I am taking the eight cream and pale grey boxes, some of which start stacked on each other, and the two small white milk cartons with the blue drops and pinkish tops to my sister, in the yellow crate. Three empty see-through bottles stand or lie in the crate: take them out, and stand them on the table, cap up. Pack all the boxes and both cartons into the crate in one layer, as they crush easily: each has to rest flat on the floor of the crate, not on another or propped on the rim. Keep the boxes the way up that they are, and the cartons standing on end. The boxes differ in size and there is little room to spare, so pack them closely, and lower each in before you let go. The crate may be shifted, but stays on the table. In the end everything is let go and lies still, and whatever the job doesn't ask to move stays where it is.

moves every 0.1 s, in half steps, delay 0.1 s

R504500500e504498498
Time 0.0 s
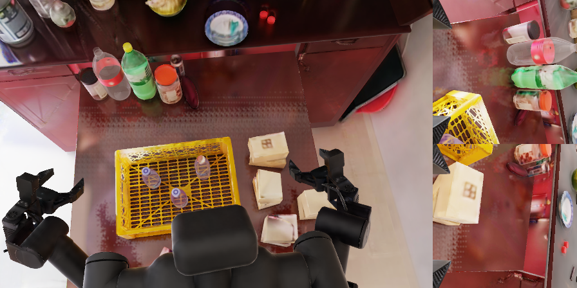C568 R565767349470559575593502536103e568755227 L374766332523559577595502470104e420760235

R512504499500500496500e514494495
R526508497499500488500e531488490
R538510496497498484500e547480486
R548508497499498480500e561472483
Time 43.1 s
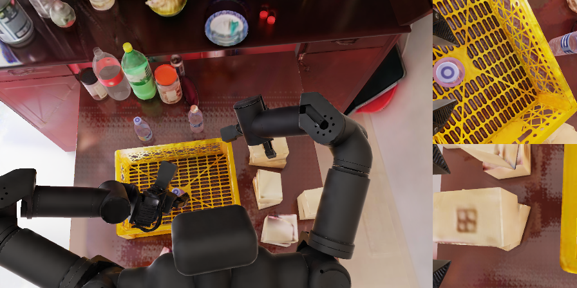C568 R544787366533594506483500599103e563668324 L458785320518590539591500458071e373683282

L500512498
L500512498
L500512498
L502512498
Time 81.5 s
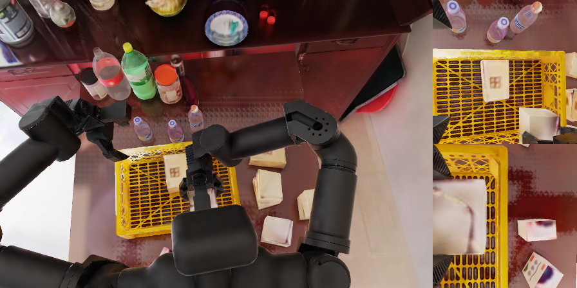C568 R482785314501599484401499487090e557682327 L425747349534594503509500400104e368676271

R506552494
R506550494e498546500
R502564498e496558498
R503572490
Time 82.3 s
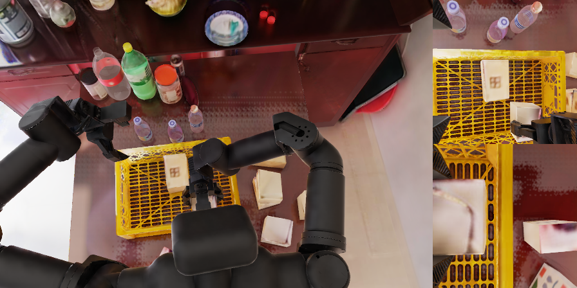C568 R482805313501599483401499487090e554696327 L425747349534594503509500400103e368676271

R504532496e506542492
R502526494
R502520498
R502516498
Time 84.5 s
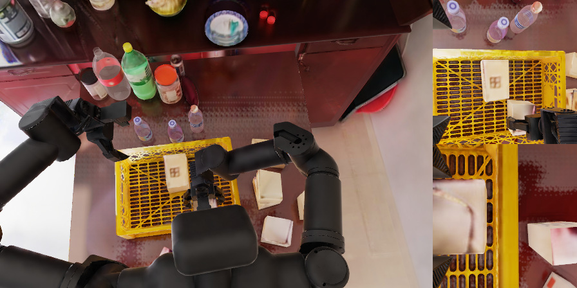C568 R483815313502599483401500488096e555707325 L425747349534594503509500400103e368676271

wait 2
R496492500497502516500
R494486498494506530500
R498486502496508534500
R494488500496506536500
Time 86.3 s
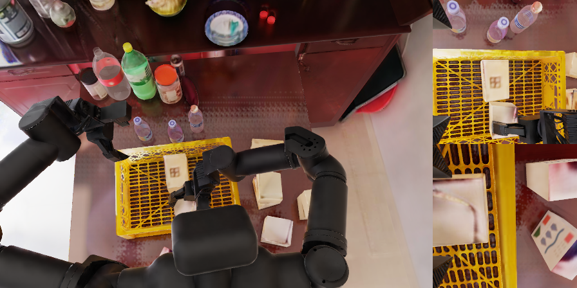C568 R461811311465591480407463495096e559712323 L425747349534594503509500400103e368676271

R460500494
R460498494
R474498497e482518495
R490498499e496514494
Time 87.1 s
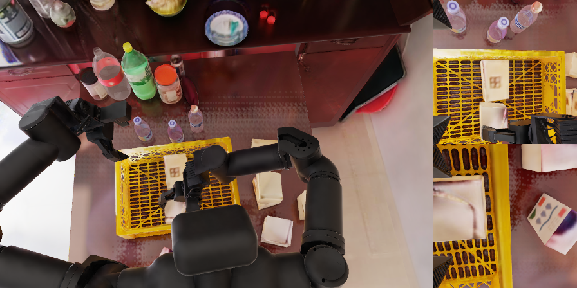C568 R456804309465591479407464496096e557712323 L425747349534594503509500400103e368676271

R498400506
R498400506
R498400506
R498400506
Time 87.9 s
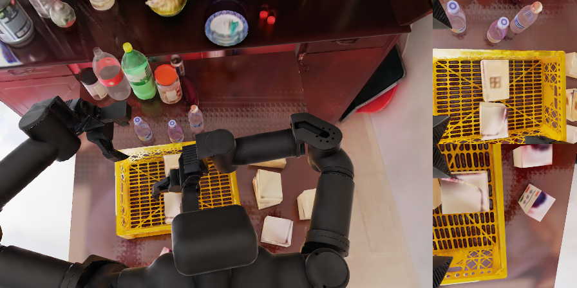C568 R456774310465591480407463495096e563699326 L425747349534594503509500400103e368676271

hold
hold
hold
R502500500e504506498
R508498502500500506500e522522491
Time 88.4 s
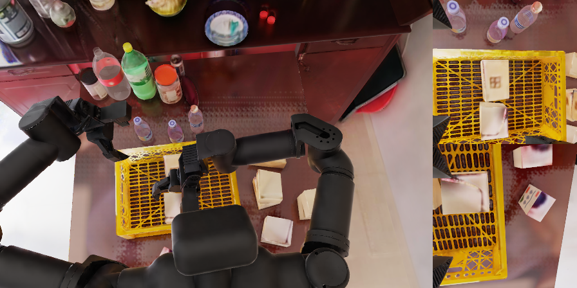C568 R456774310465592480407463495096e565702324 L425747349534594503509500400103e368676271

R520496503499500510500e545544480
R538500510501504512500e568560466
R553506517505508512500e585570448
R579516528510514509500e598572429
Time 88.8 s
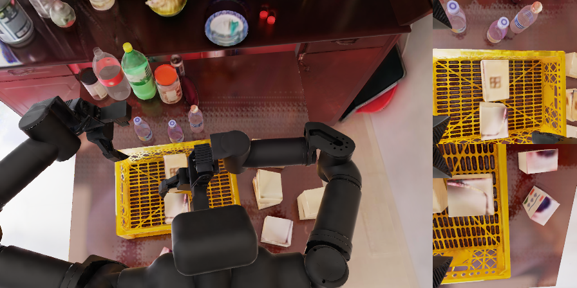C568 R463774314458589485410457495096e576711317 L425747349534594503509500400103e368676271

R604528536516516503500e607566412
R634540539520518495500e610550398
R660548537523520485500e608530388
R681550532525518473500e600508387
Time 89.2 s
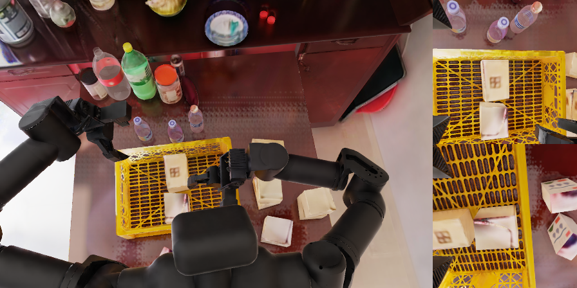C568 R490781324461592506408461499096e597720300 L425747349534594503509500400103e368676271

R685542520526514467500e588488394
R680530511526510463500e575470406
R666518505524504461500e560460423
R636506499518500465500e545458442
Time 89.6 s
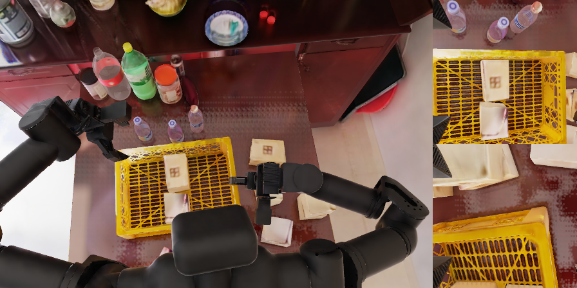C568 R524787329484595526401483500096e612717282 L425747349534594503509500400103e368676271

R600500495513500473500e530464462
R556498495509498484500e517478477
R520500493502498494500e506492492
R504502498
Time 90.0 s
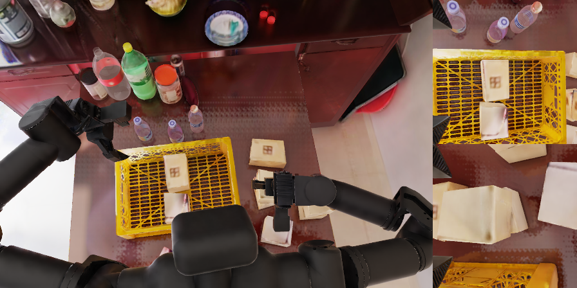C568 R542787328499594535400500499096e618711274 L425747349534594503509500400103e368676271

hold
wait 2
R500522500498500500506
R500536504498498500506
R498540500498498500505
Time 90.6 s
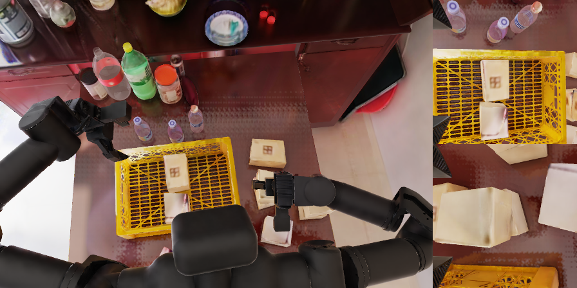C568 R542791329499594534400500498099e617712274 L425747349534594503509500400103e368676271

R498524498
R496520496
R498520500
R498520496
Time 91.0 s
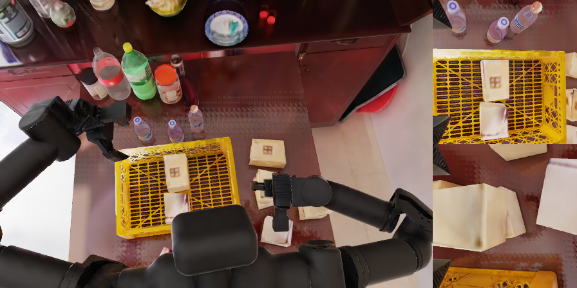C568 R542795329500594534400500498102e616714274 L425747349534594503509500400103e368676271

R498516496
R496514498
R498514498
R498514498e500496504
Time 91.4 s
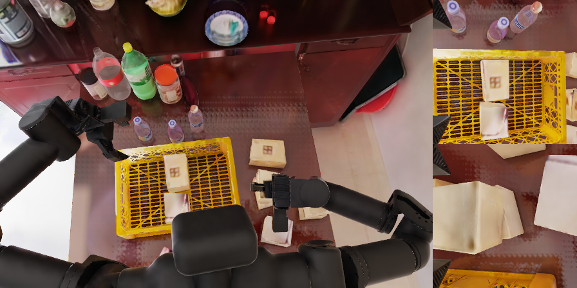C568 R542798329500594534400500498102e616716274 L425747349534594503509500400103e368676271

R498514498
R502508502
hold
hold
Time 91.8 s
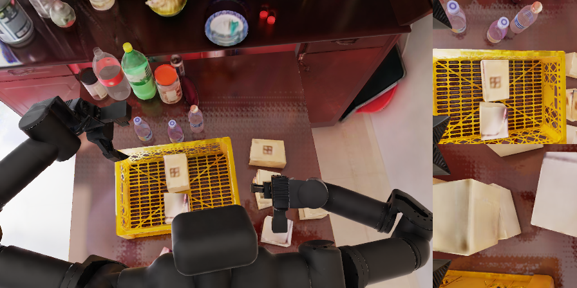C568 R542800329500594534400500498102e616716275 L425747349534594503509500400103e368676271

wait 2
R498500502500500500494
R498500500500498500494
R500500500500498500487
R500500500500500500487
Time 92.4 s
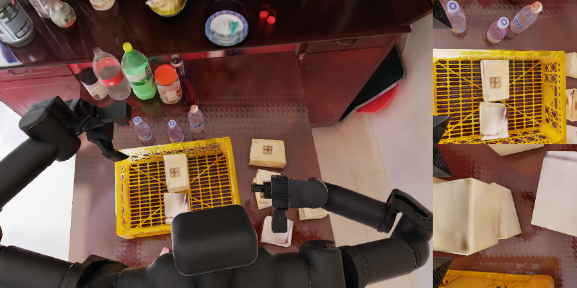C568 R541800329499594534400500498097e616716275 L425747349534594503509500400103e368676271

R502500500500500500487
R502500500500500500487
R502500500500500500487
R502500500500500500487
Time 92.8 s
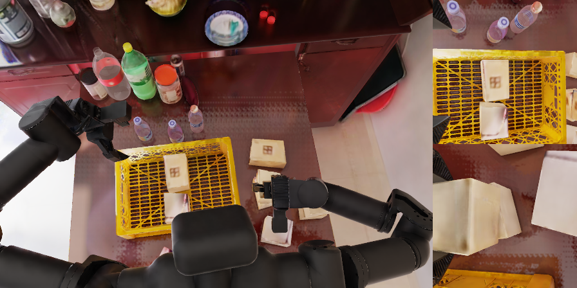C568 R541800329499594534400500497082e616715275 L425747349534594503509500400103e368676271

R502500500500500500494
R500500500500500500494
R498454500500500500494
R496408502500500500504
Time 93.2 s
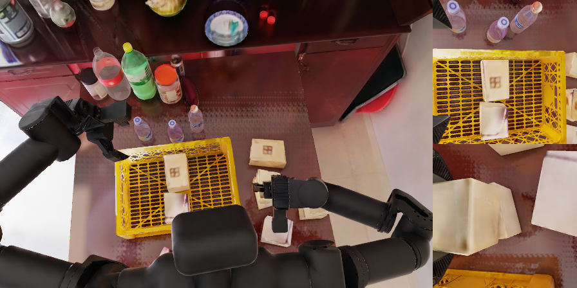C568 R542798328499595532400500498082e615715276 L425747349534594503509500400103e368676271

R469392522
R446402529506498500500
R424436530504494502500
R424466532504494502500
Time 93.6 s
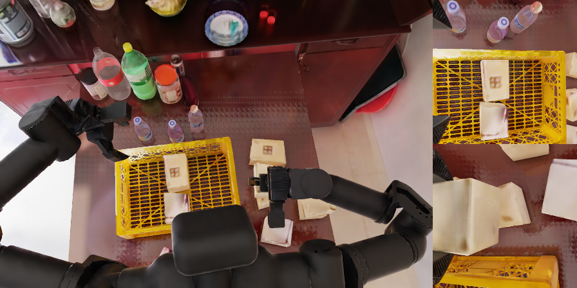C568 R533780332500594533400501497082e612717282 L425747349534594503509500400103e368676271

R424482528502496502500
R453488516
R453494516500496502500e472502539
R443500521500496500500e459504550
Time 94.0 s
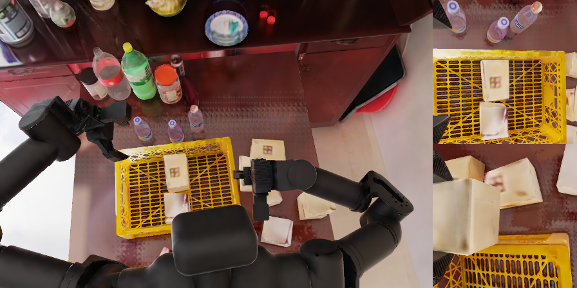C568 R523778335499594534400500495082e603724290 L425747349534594503509500400103e368676271

R427496526
R455496516
R453496516502496502500
R443498523e455492548
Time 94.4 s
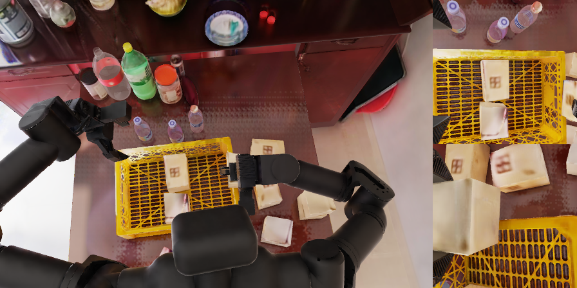C568 R512778339498594534400500493082e594726298 L425747349534594503509500400103e368676271

R427496524500496502500e445486557
R457494518
R455496518502496500500
R441498521
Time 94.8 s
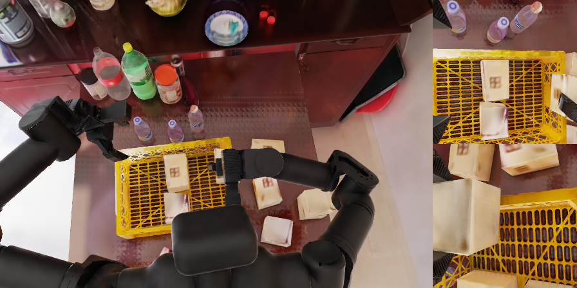C568 R501779343497594534400500491082e584725307 L425747349534594503509500400103e368676271

R433496522500496500500e446478545
R455496516e468466538
R467492518
R465496514502498500500
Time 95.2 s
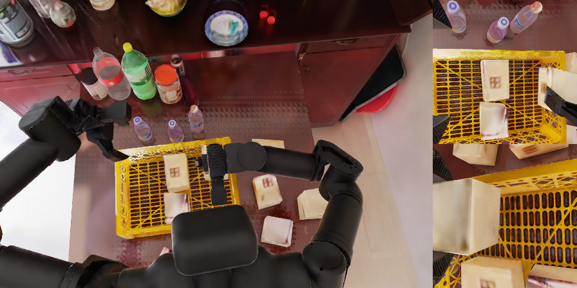C568 R491779346497594533401500490082e577723313 L425747349534594503509500400103e368676271

R463496510
R471496511e481472523
R478496509500496500500e485466523
R485494511
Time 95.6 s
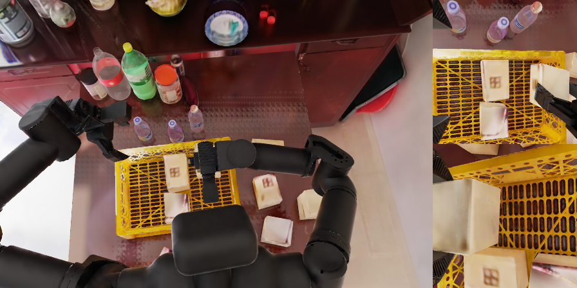C568 R485779348496594533401500488082e571720316 L425747349534594503509500400103e368676271

R486496507
R486498503
R486496503e493476514
R486496503e493470516
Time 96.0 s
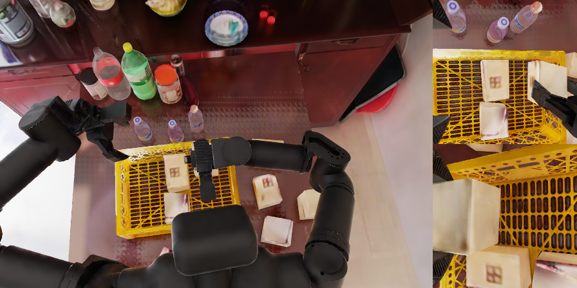C568 R483779349496594533401500488082e569718318 L425747349534594503509500400103e368676271

R490494507
R492496504
R494496502
R496496500e500490504
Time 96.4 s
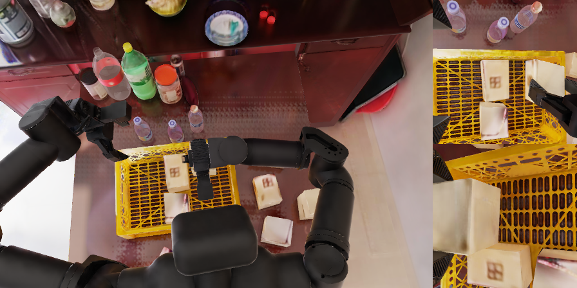C568 R481779350496594534401501488082e568715320 L425747349534594503509500400103e368676271

R496496500
R498496500
hold
R498496500
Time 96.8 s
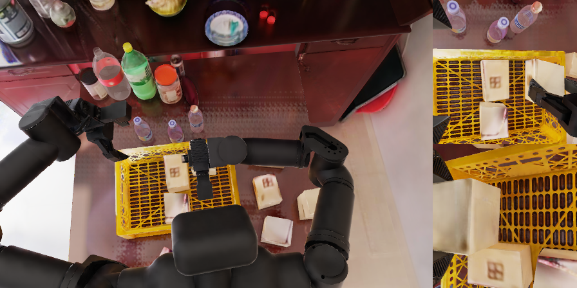C568 R481779350496594534401500488082e568714320 L425747349534594503509500400103e368676271

R498496500
R498496500
hold
R498496500
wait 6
R500530504
R502560508
R506580506
R504554500
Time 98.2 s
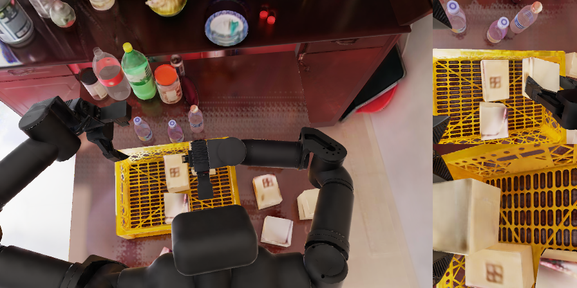C568 R480787352495594534401500488082e567716319 L425747349534594503509500400103e368676271

R502552498
R500564502
R504574496
R502554496
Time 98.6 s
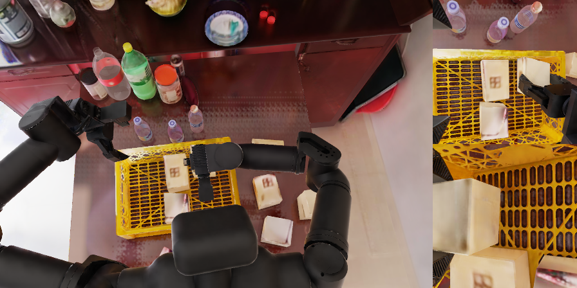C568 R481799353495594534401500488082e566720318 L425747349534594503509500400103e368676271

R500544496
R500542498
R502540494
R502532496
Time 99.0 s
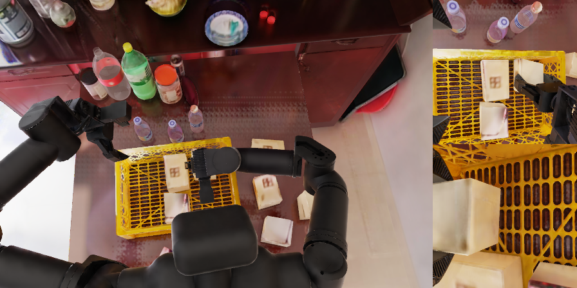C568 R481806352496594534401500488082e564723317 L425747349534594503509500400103e368676271

R500526498
R500522498
R500520496
R500516498
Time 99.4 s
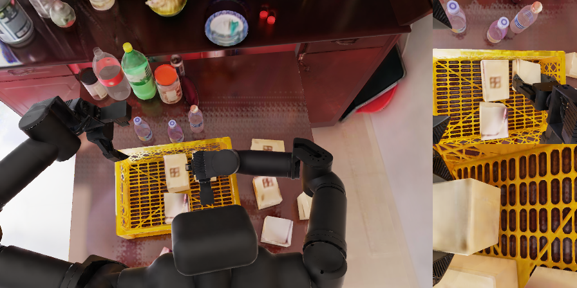C568 R481810352496594534401500487082e563724316 L425747349534594503509500400103e368676271

R500516498
R500514498
R500516496
R500512498
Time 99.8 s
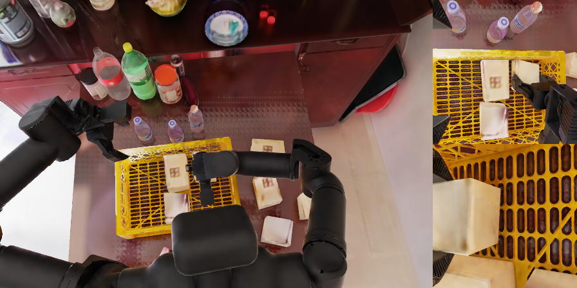C568 R481812352496594534401500488082e563725316 L425747349534594503509500400103e368676271

R500508498
R500504498
R500504498
R500504498
R500504498
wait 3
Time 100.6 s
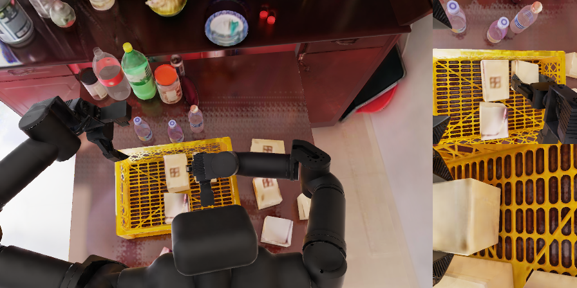C568 R481813352496594533401500488082e563725315 L425747349534594503509500400103e368676271

hold
hold
R500500500500500500514
R500500500500500500506
hold
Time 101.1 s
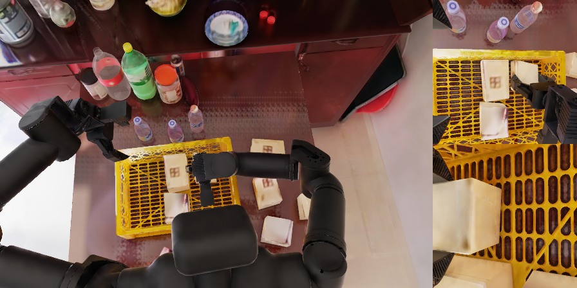C568 R481814352496594534401500488089e563725315 L425747349534594503509500400103e368676271

hold
hold
hold
R496494498499494516500
R494488494496490530500
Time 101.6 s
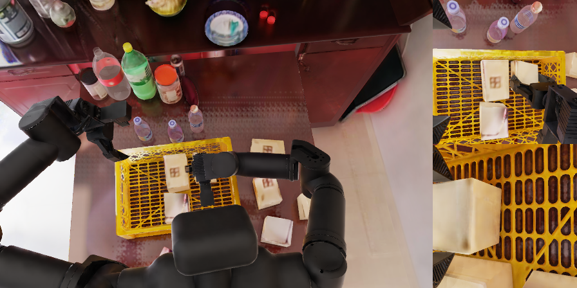C568 R479813352490594533401495485089e566725315 L425747349534594503509500400103e368676271

R504490494496490532500
R500490492496488534500
R491492489494490530500
R482494491495492524500
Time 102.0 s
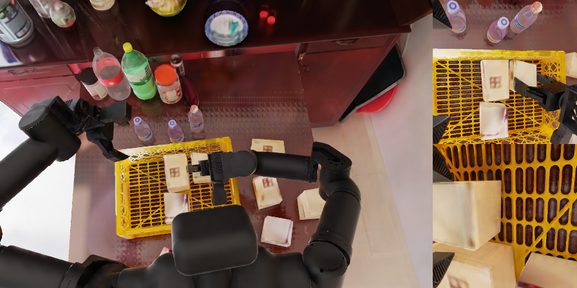C568 R478811350465589529407471478089e575724312 L425747349534594503509500400103e368676271

R470498490497494514500
R468502494
R458500494
R456500492
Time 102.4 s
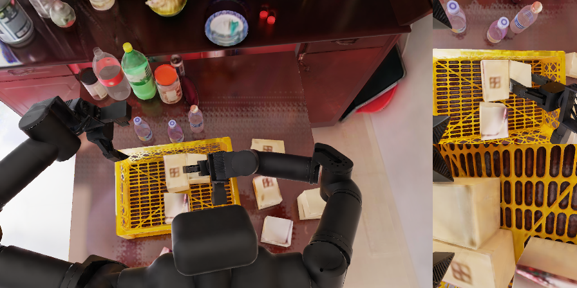C568 R471810349459587527409465476089e574725312 L425747349534594503509500400103e368676271

R456500492
R456500490
R456500490
R456500490
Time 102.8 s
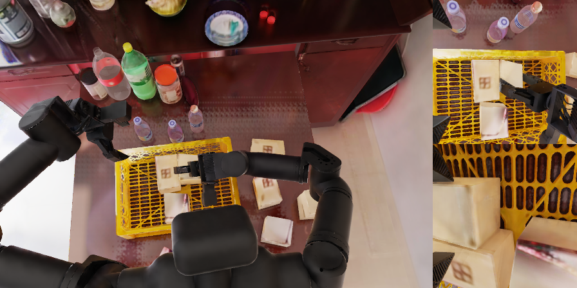C568 R463810349459587527409465476089e567727313 L425747349534594503509500400103e368676271

R456502490
R458502490
R459502488
R459502488
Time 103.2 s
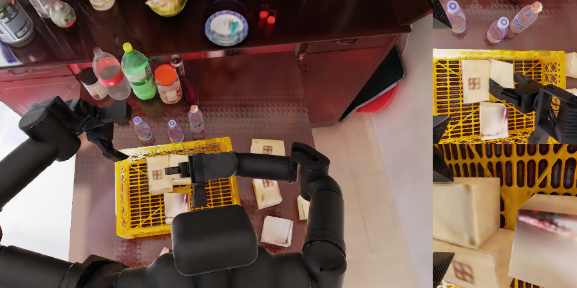C568 R456810348459587527409465476089e562728314 L425747349534594503509500400103e368676271

R472502491
R490502493
R506478496
R512452497
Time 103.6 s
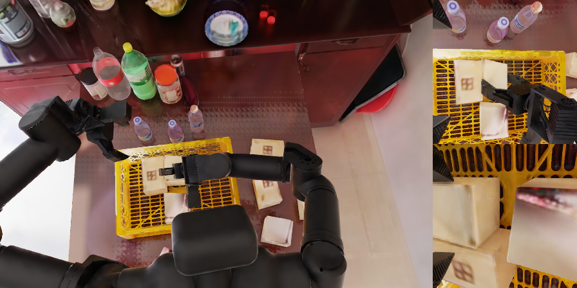C568 R451809346459587526409465476089e559727315 L425747349534594503509500400103e368676271

R518416503
R520396501e538478506
R538408496498510502500e548490495
R557430489492520502500
